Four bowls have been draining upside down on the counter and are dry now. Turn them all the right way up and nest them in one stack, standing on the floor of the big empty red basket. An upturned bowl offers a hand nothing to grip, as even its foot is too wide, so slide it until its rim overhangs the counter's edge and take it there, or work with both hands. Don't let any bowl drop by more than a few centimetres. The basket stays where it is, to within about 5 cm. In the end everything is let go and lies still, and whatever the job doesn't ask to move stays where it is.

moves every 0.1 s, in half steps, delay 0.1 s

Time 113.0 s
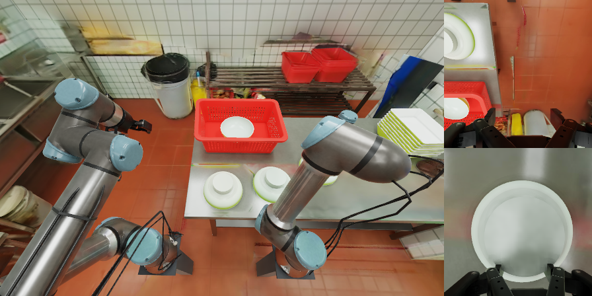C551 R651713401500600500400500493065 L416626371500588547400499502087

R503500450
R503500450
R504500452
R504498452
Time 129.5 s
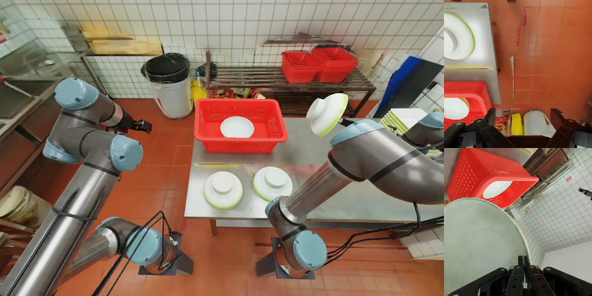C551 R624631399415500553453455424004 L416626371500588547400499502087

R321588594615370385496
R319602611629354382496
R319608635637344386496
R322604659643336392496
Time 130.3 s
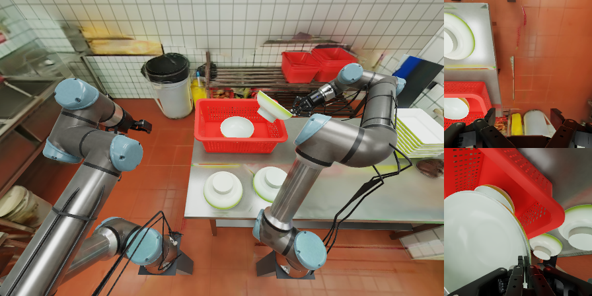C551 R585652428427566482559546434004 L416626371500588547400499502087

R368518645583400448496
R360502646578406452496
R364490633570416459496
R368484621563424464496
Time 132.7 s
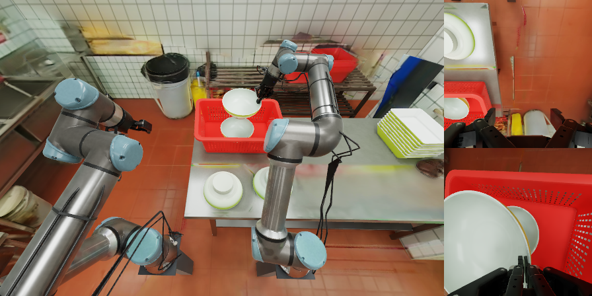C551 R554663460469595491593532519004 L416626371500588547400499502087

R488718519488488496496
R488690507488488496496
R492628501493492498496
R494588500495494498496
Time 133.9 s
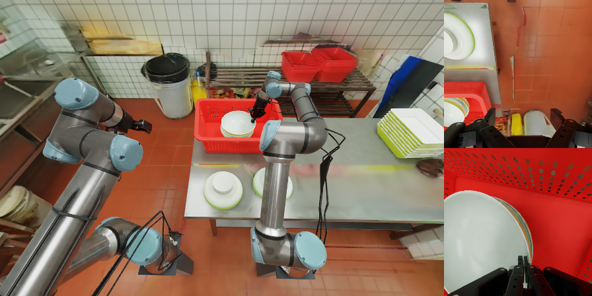C551 R552698463472594483592531523004 L416626371500588547400499502087

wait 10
R500502500
hold
R500506500
R500506500
R500508500
R500508500
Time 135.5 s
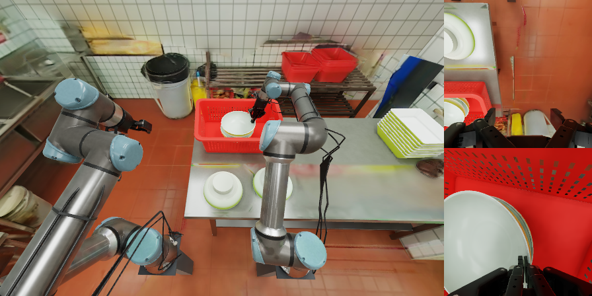C551 R552698463472594483592531523004 L416626371500588547400499502087

R500510500
R500510500
R500510500
R500510500
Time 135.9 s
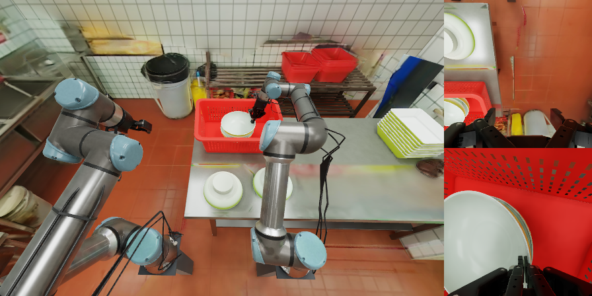C551 R552698463472595483592531523004 L416626371500588547400499502087

R500510500
R500512500
R500512500
R500510500
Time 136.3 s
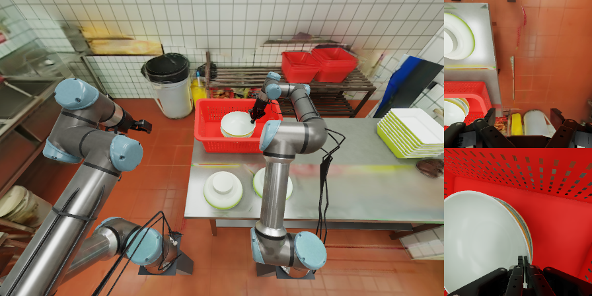C551 R552699463472595483592531523004 L416626371500588547400499502087

R500510500
R500510500
R502512499
R502512499
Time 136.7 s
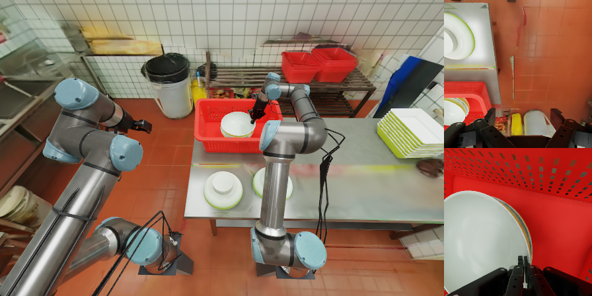C551 R552700463472595483592531523004 L416626371500588547400499502087

R502510499
R500510500
R500510500
R500500500
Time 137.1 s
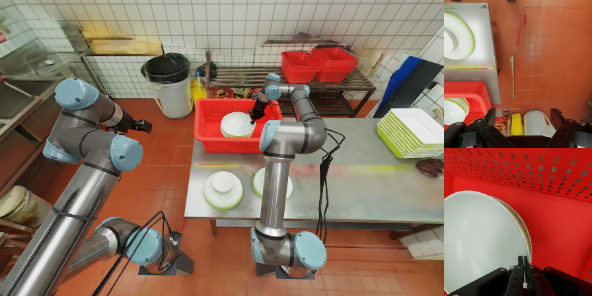C551 R552701463472595483592531523004 L416626371500588547400499502087

hold
hold
hold
R500500500500500500540
R500500500500500500540
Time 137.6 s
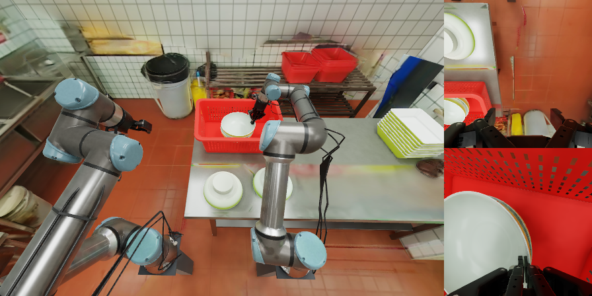C551 R552701463472594483592531523004 L416626371500588547400499502087

R500500500500500500540
R500500500500500500540
R501498502500500500537
R503496501500500500522
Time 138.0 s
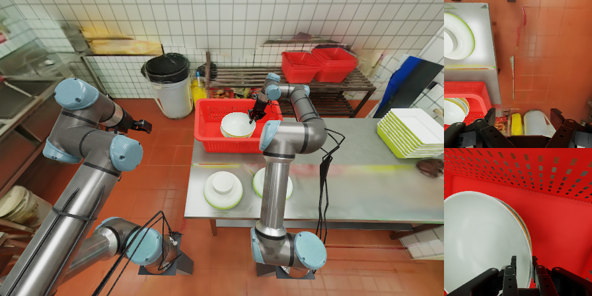C551 R552701463472594483592531523040 L416626371500588547400499502087

R505486502500500500507
R508476504
R514460508
R519444510
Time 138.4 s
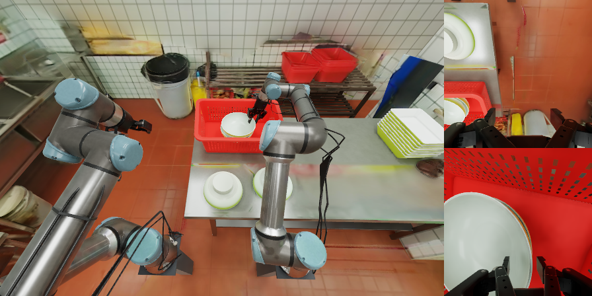C551 R553698463472594483592531523047 L416626371500588547400499502087

R501428480499516496500
R481416449495532491500
R462406420493546488500
R447400398492556484500
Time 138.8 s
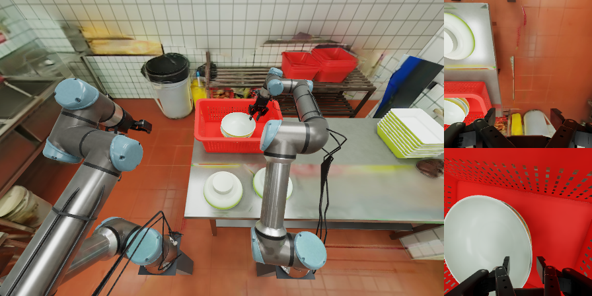C551 R552690461473595484594530515047 L416626371500588547400499502087

R440400388492560484500
R436400383491564482500
R435400381491564482500
R434398379491566482500
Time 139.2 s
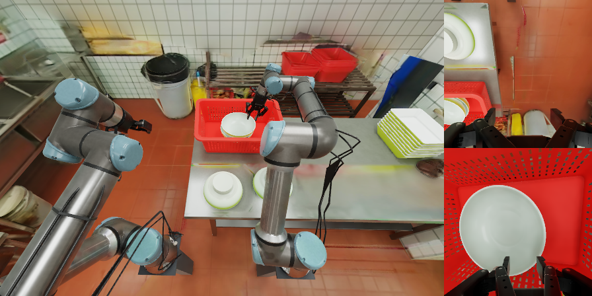C551 R545678447476596487597523490047 L416626371500588547400499502087

R434398379489566483500
R436398379490566484500
R436398379490566484500
R435400377490564484500
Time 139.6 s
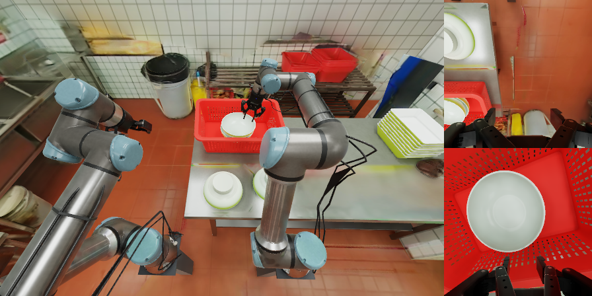C551 R537666433479597489592515463047 L416626371500588547400499502087

R439406386492560484500
R443414393492556484500
R455430412493544488500
R464444430494536489500
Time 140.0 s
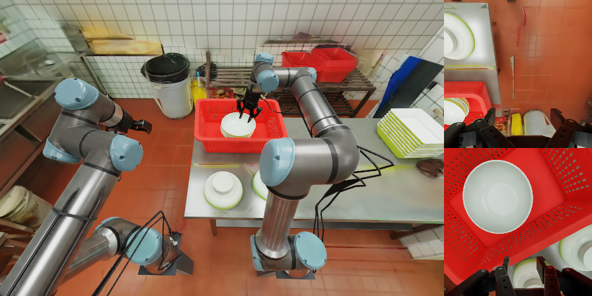C551 R530655420483598490580508441047 L416626371500588547400499502087

R476464453497524492500
R485478471499514496500
R492488484499508498500
R497494491
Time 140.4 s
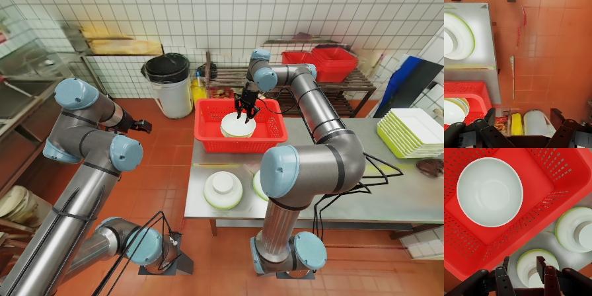C551 R528650415485598490574505433047 L416626371500588547400499502087

R498496494
R499498496
hold
hold
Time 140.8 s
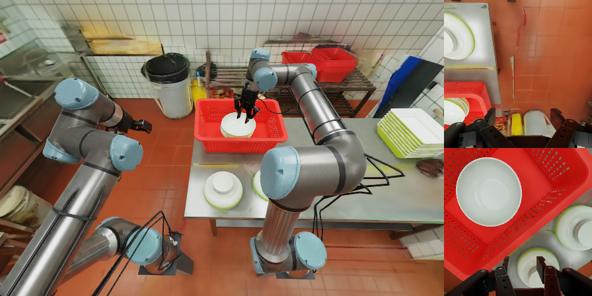C551 R527650414485598490574504433047 L416626371500588547400499502087

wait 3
R504504499500502500500
R512516491499512498500
R527532481498526494500
R546554468499542492500
R563576451498558488500
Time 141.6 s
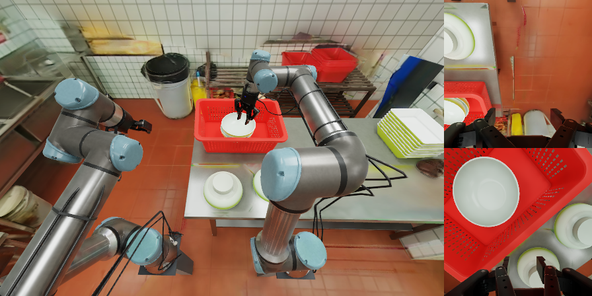C551 R529652413485598490570503428047 L416626371500588547400499502087

R578596433499574485500
R588616416498586484500
R594630397499596481500
R595642382499602481500
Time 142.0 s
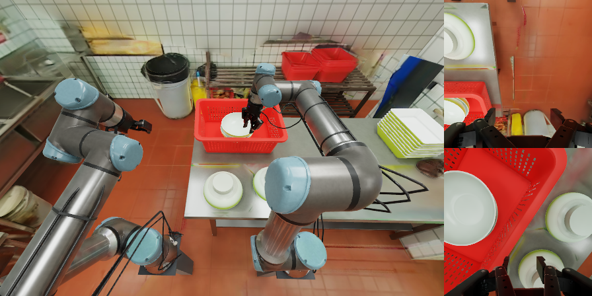C551 R538664404489599493544499410047 L416626371500588547400499502087

R595648369500606483500
R589650361502606482500
R582646357503602484500
R572636360503594486500
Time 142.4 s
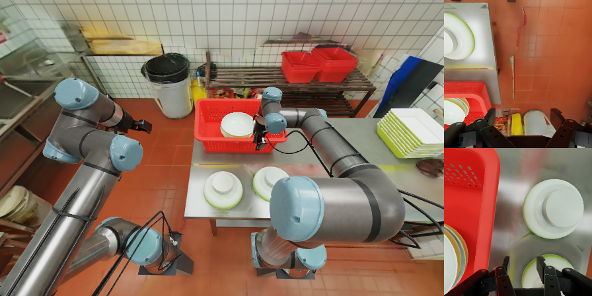C551 R549682389495600497502497400047 L416626371500588547400499502087

R561620371504582488500
R547600391503568490500
R533574417502550493500
R523548447502534495500
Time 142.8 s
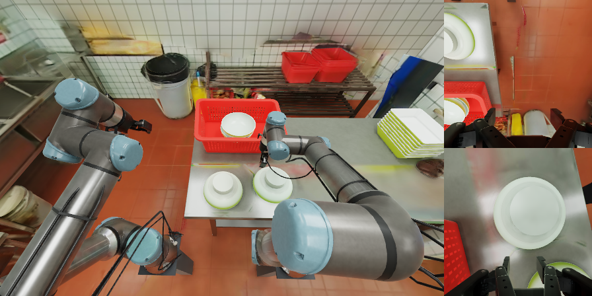C551 R556696374499600499470499405047 L416626371500588547400499502087

R514528469501520497500
R509514484501510497500
R504506494
R504502499
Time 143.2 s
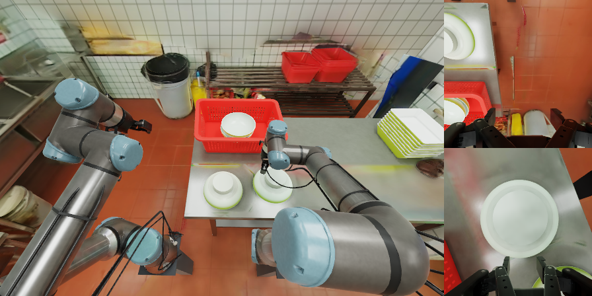C551 R557699370500600500462500407047 L416626371500588547400499502087

hold
hold
hold
hold
R503512501500500500518
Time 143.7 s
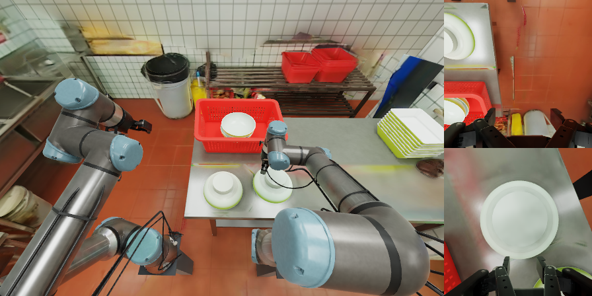C551 R558699370501600500462500408047 L416626371500588547400499502087

R504524500501500502518
R506536500501500502518
R508544499501500502518
R508548499500500500511
